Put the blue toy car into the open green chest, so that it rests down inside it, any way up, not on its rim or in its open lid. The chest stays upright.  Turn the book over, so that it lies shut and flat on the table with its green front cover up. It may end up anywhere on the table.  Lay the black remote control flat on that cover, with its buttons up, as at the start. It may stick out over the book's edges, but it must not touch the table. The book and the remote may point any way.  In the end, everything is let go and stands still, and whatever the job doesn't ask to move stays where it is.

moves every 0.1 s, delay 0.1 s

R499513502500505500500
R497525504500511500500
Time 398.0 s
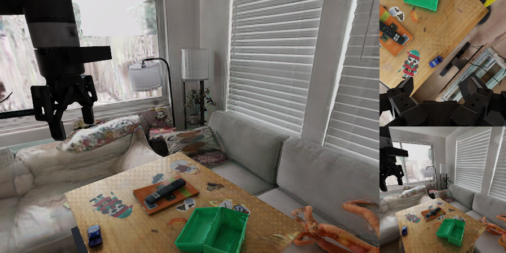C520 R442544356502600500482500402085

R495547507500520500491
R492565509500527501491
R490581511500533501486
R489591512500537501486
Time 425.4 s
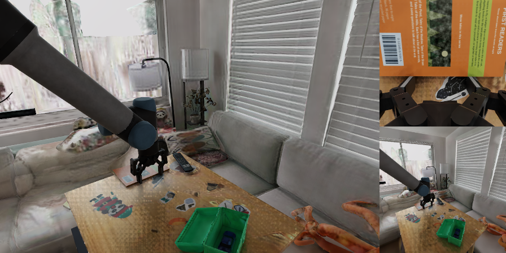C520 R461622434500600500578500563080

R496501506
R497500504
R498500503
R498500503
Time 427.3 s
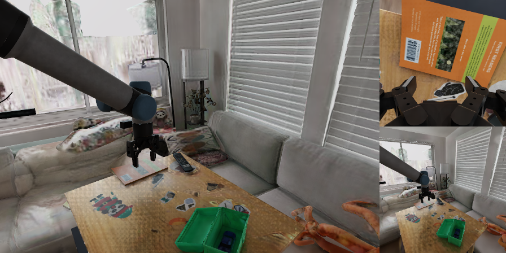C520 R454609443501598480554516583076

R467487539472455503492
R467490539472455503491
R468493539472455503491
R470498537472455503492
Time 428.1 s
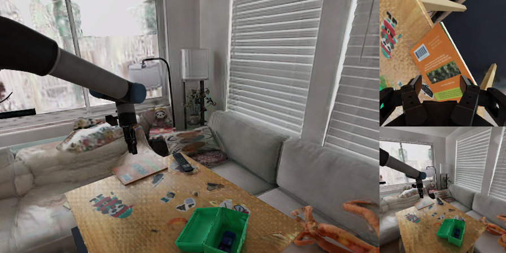C520 R439608460525581447487557581060

R483526522474459502500
R487524517479467502500
R491521513483473501500
R494515509489482501500
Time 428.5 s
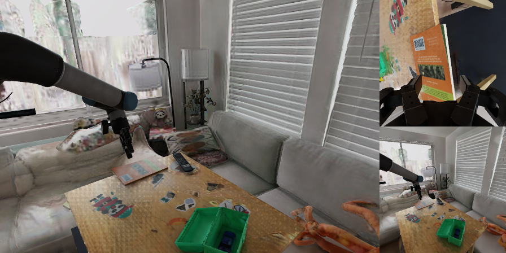C520 R436613464540571442465570562060

R497509505493489500500
R499505503496494500500
R500503502498497500500
R500501501
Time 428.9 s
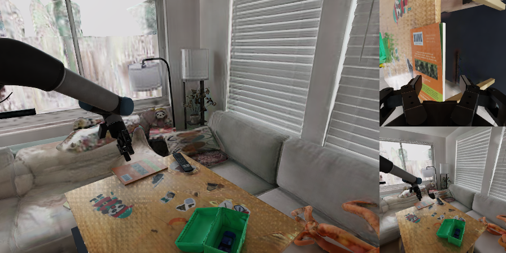C520 R435615466547567442458574552060

hold
hold
hold
hold
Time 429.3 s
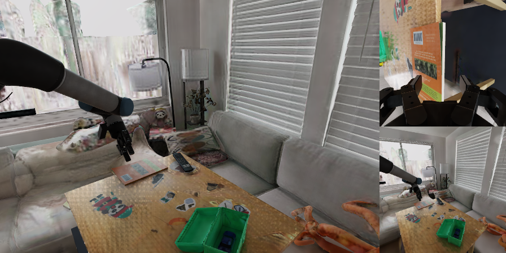C520 R435616466547567442457574551060

R502502498495501495500
R504504496489501491500
R506507493480501483495
R509510491472501477495
R510511490466501473492
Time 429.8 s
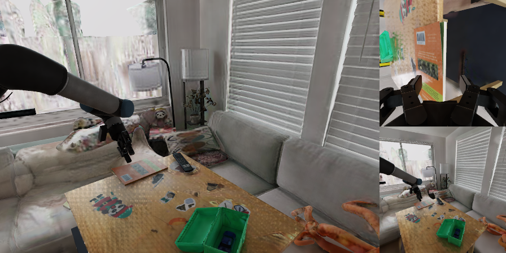C520 R436617465552555435465583543060

R511511490463501470492
R510510491466501473494
R509508491470500476494
R510506489476500481484
